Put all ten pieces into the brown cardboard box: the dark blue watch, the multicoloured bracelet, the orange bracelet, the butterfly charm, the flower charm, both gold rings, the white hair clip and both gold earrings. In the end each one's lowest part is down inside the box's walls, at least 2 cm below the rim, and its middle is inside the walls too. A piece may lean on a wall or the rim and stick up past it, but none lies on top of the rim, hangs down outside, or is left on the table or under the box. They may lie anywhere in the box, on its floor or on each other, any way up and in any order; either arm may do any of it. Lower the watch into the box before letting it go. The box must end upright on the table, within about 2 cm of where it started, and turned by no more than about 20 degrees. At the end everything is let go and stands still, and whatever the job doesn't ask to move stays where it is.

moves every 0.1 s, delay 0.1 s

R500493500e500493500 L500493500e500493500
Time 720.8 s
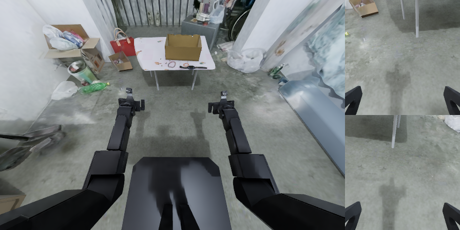C560 R576628353508555583599484501099e583602235 L439626355490553584599514503099e433602238

R500488498e500486499 L500487500e500486500
R500481498e500479499 L500480500e500479500
R500475499e500474499 L500474500e500474500
R500470499e500469499 L501470500e501469500
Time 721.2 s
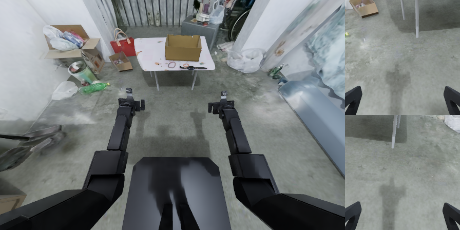C560 R576630345508555583599484501099e583605228 L439628348490553584599514503099e433605230

R500467499e500465499 L500466500e501465500
R500463499e500461499 L501462500e501462500
R500458500e500458499 L501457501e501458500
R501456500e500454499 L501457502e501454500
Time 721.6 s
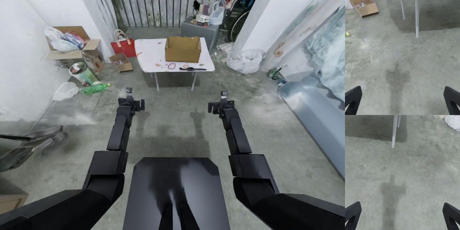C560 R575633349508557582599485501099e582608233 L439630353490554584599514503099e432608236

R502457500e500450499 L501457502e501450500
R502457501e499446499 L500456502e502446500
R501457501e498442499 L500454503e503442500
R500456501e497439499 L500455503e505439500
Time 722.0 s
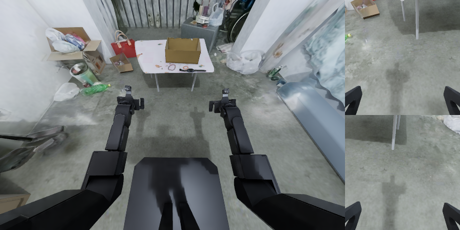C560 R576630352507557582599486502099e585609235 L440628353489554583599514504099e434609237

R501455502e496435498 L501454504e506435500
R501461502e494438498 L501461504e507439499
R501468503e493442498 L501467504e508442499
R501466502e493438498 L500467502e508438498
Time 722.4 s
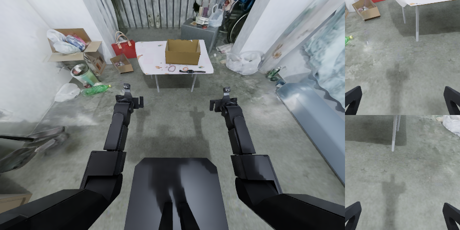C561 R577623343508556582599485501099e585605226 L440620346490554584599514503099e432604230

R501470501e493441498 L500471502e508441498
R501466502e493437498 L500467502e508437498
R501469502e493440498 L500470502e508440498
R501464502e493436498 L500466502e509436498
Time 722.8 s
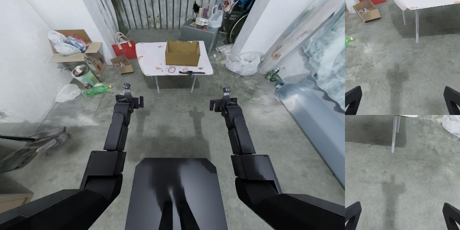C560 R575623349507556582599485502099e585605233 L438621351489554584599514504099e432605235

R501468502e493439498 L500469502e509439498
R501470502e493442498 L500471502e509442498
R501467502e493438498 L500468502e509438498
R502471501e493441498 L499471501e509441498
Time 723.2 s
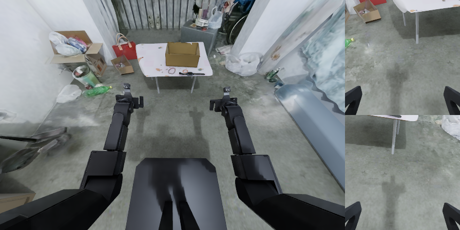C560 R573623348508556583599485500099e581605232 L437621352490554584599514503099e428605236

R501466502e493437498 L500467502e509437498
R502469502e493440498 L499470502e509440498
R501465502e493436498 L500466502e509436498
R501468502e493439498 L500469502e509439498
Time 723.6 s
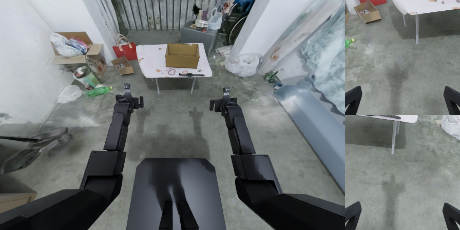C560 R573623351507556582599485501099e582604235 L436620354489554584599514503099e429604237

R501470502e493442498 L500471502e509442498
R501467502e493438498 L500468502e509438498
R502471501e493441498 L500472501e509441498
R501466502e493437498 L500467502e509437498
